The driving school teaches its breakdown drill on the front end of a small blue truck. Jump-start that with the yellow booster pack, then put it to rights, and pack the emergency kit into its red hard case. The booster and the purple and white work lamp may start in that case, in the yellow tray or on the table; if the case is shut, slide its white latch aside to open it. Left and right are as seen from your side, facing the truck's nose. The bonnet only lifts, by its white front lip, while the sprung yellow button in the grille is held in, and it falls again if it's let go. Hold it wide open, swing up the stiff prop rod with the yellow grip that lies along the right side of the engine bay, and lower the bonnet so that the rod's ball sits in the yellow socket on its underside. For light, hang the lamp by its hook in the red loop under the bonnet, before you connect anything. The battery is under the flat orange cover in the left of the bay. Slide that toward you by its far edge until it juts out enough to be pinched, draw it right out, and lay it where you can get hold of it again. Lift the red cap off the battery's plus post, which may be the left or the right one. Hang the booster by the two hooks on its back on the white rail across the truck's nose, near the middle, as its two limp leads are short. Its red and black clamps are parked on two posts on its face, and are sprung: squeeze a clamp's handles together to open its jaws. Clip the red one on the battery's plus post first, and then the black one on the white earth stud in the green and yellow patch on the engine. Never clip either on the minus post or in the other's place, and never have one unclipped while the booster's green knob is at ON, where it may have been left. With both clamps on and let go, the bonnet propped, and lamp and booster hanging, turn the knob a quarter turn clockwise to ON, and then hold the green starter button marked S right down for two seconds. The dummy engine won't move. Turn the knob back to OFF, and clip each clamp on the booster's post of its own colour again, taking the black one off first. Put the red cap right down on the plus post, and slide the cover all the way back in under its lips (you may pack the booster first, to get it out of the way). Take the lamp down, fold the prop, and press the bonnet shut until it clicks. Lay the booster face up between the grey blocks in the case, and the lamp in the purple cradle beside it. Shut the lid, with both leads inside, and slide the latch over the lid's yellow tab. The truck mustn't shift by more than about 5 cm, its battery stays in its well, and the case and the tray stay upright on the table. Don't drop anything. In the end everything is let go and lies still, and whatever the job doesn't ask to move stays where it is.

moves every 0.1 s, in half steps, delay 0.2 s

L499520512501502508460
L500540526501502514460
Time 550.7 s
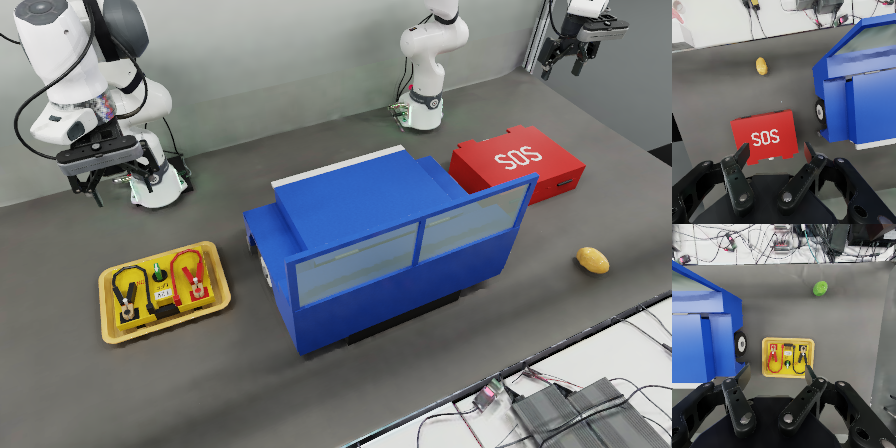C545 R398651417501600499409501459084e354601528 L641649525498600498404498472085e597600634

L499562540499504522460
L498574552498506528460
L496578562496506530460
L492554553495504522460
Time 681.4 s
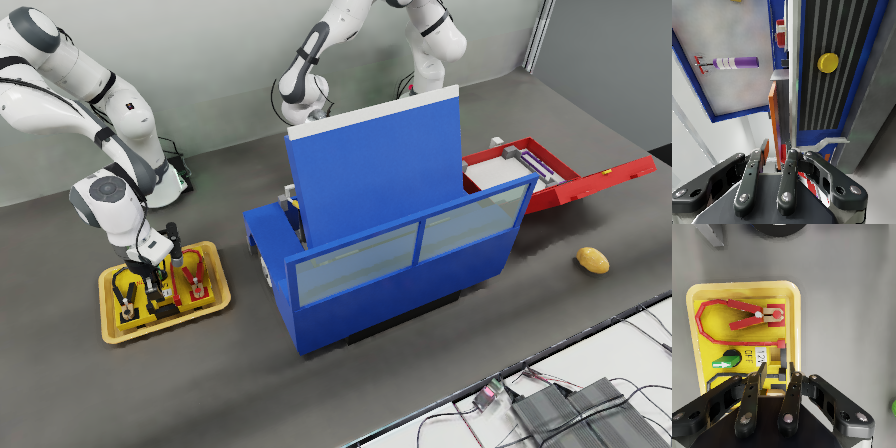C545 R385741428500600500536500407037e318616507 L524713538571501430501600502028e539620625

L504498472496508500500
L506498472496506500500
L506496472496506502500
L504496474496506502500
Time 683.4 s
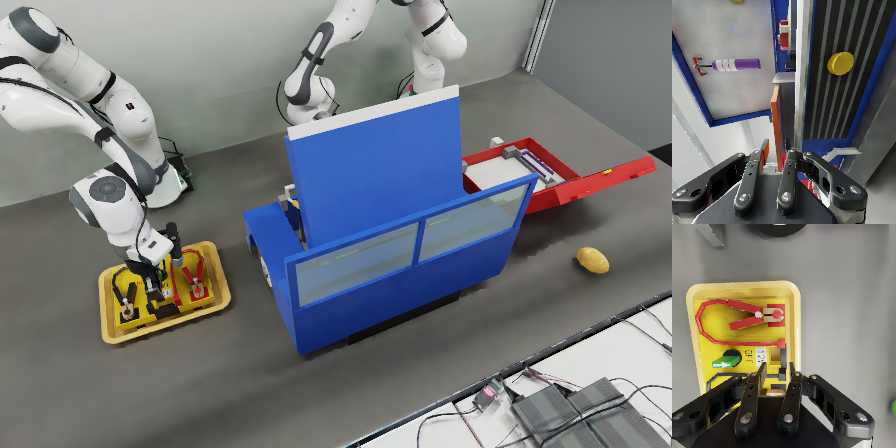C545 R385741428500600500536500407037e318616507 L527712533568500427500600500020e541619625

L496502504500498500493
L496502504500498500493
L496502504500498500493
L496502504
L496502504
L496502504
L496502504
L486502527
L477502550
L469502572
L464502585
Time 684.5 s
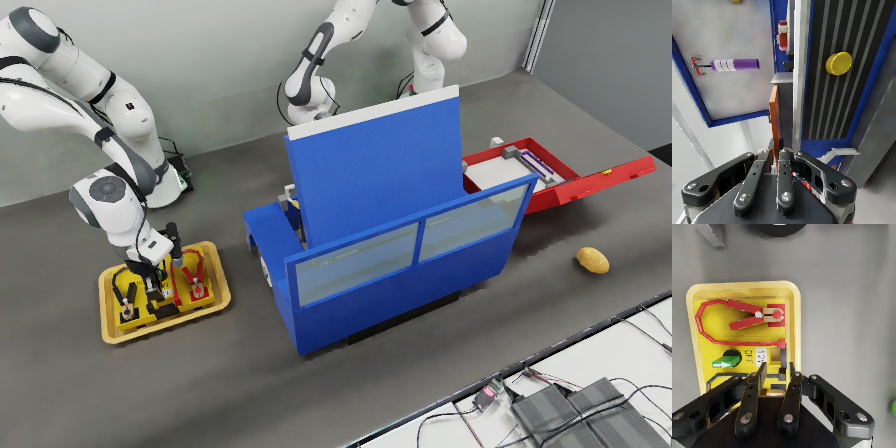C545 R385741428500600500536500407037e318616507 L527712533568500427500600500007e540619625

L464502587
L468500584
L473498580
L477498578
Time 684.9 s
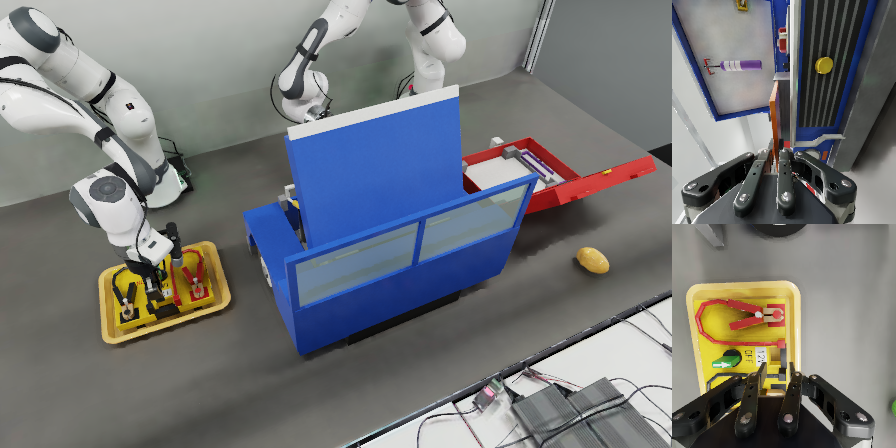C545 R385741428500600500536500407037e318616507 L521713544568501427500600500008e538619628

L486476565
L496456554
L519444545
L539436539
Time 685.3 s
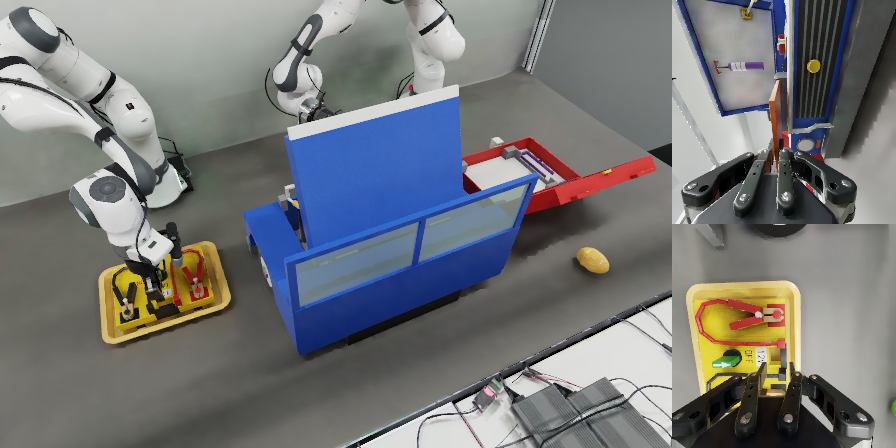C545 R385741428500600500536500407037e318616507 L516713555567501426500600501007e537618632

L571442539
L593448542
L586458534
L591466536
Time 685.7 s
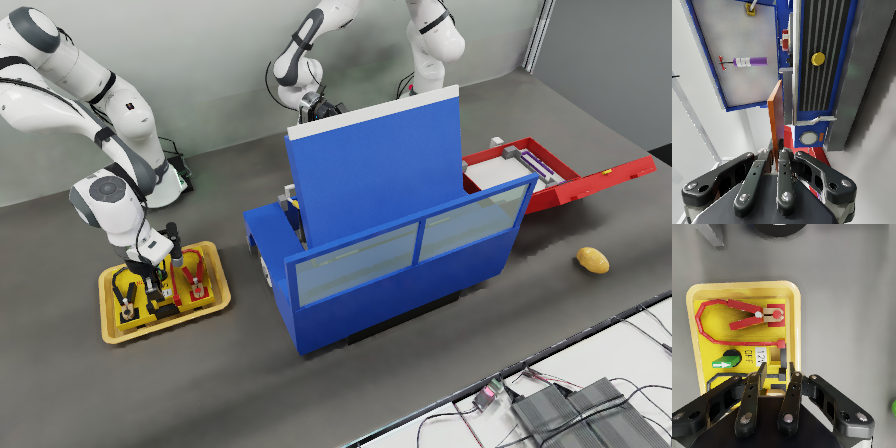C545 R385741428500600500536500407037e318616507 L519709560569500427500600500007e539616634

L595472536
L580474531
L586474530
L592472532
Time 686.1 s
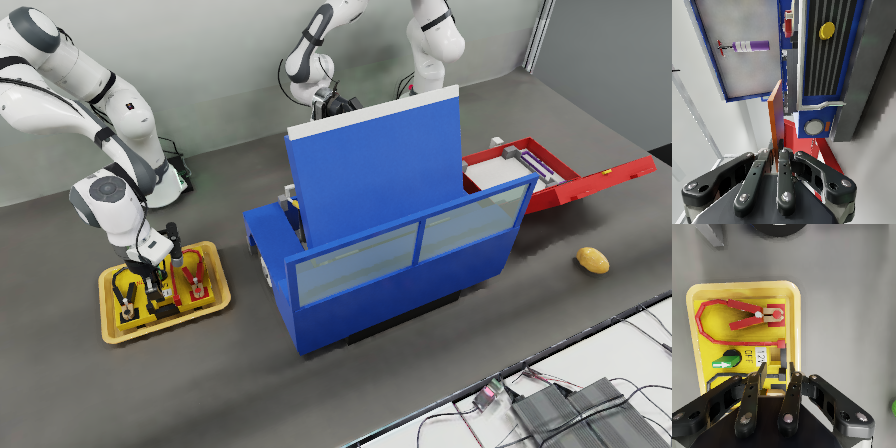C545 R385741428500600500536500407037e318616507 L530707564569499427502600500007e545611638

L580474527
L588472530
L592472534
L580472529
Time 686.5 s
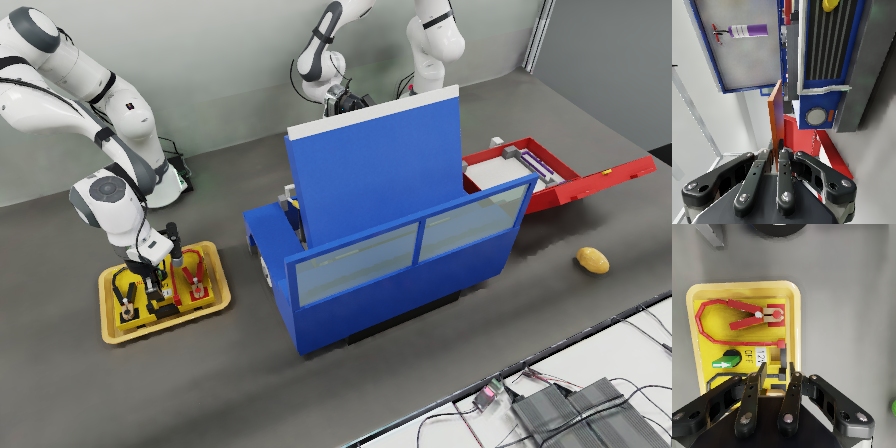C545 R385741428500600500536500407037e318616507 L540707568568499427502600500007e550607640

L582474521
L585476512
L583480488
L578484465
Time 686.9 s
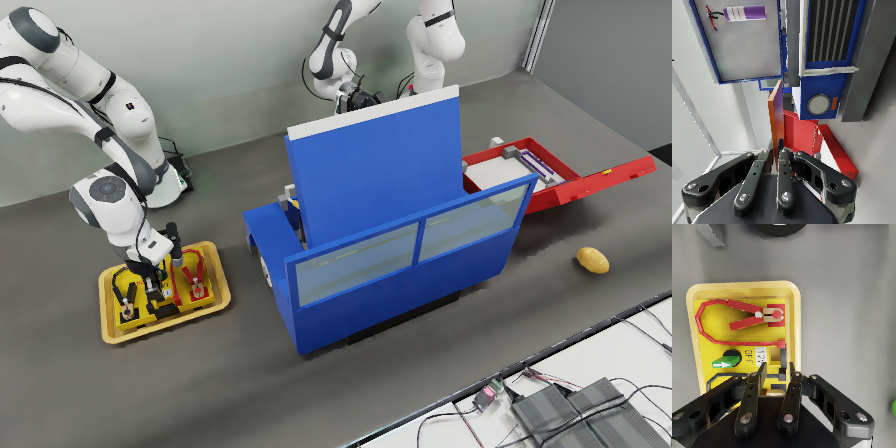C545 R385741428500600500536500407037e318616507 L550707571568499427502600500007e556604643

L566486435
L556488416
L552488408
L548490409
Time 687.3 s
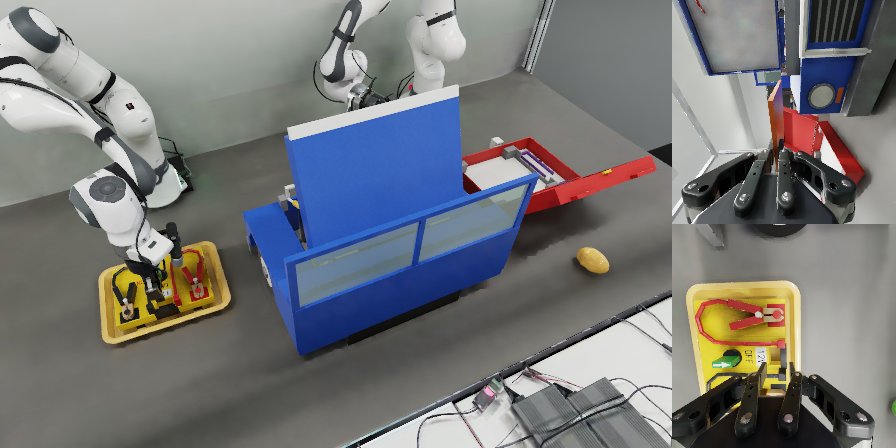C545 R385741428500600500536500407037e318616507 L559708567569500428501600501007e560602643

L546494409
L542496409
L531496428
L520496443
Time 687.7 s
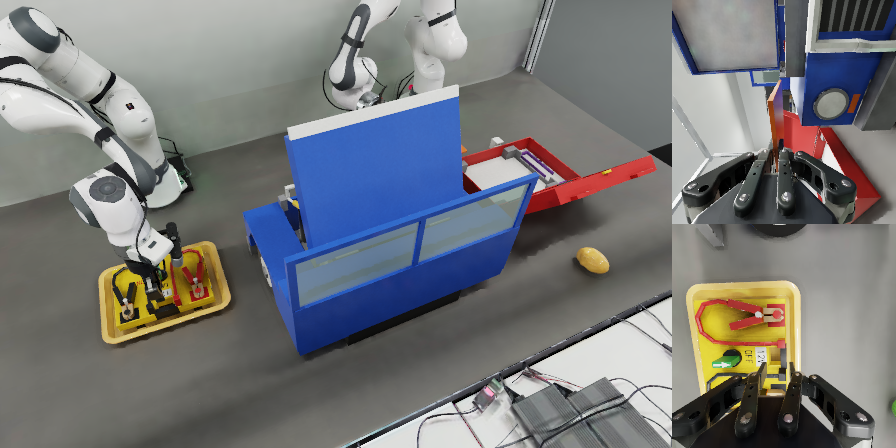C545 R385741428500600500536500407037e318616507 L566709555570501428499600501007e562602639

L507496461
L496498470
L492516476
L492530476
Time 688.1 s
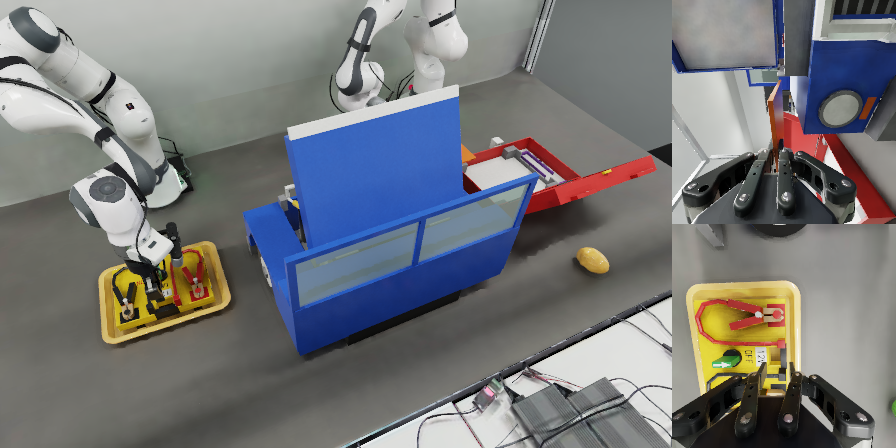C545 R385741428500600500536500407037e318616507 L571709549570502428499600501007e563602636

L495528478
L494530476496504496493
L492526476496502496493
L492522476
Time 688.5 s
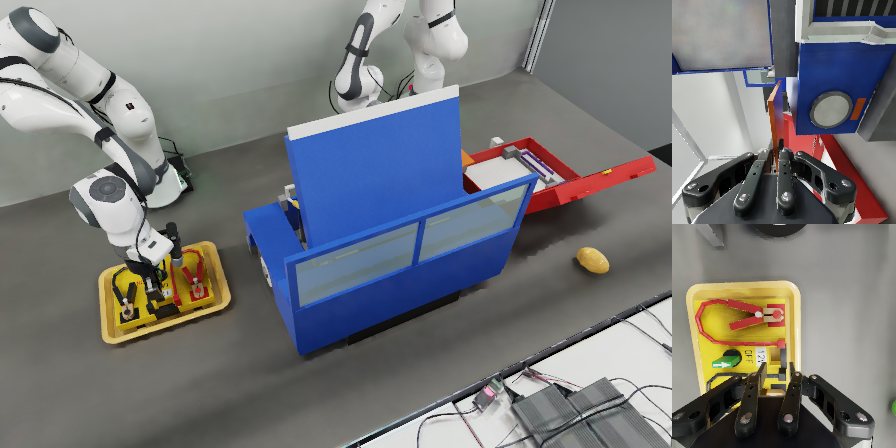C545 R385741428500600500536500407037e318616507 L570714549570502428499600502007e560604634

L492518476
L495508478
L495506480
L495508480
